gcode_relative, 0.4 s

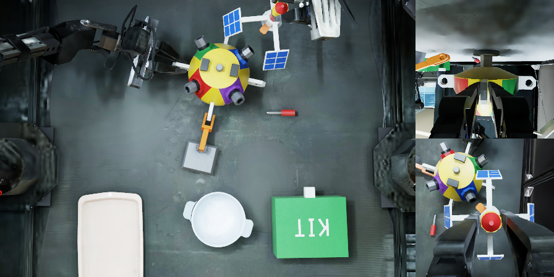R 273 -112 263, 3 57 -82, 99 10 11, 24. L 224 71 64, -24 -92 -32, 97 -25 -1, 8. Camera -2 2 907, 8 1 -100, 0 -100 -1

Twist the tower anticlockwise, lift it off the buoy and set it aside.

T1 G91 G1 X31.1 Y-77.8 Z-68.8 A-1.9 B2.1 C-0.3 S0.0
T2 G91 G1 X0.0 Y0.0 Z0.0 A0.0 B0.0 C0.0 S0.0
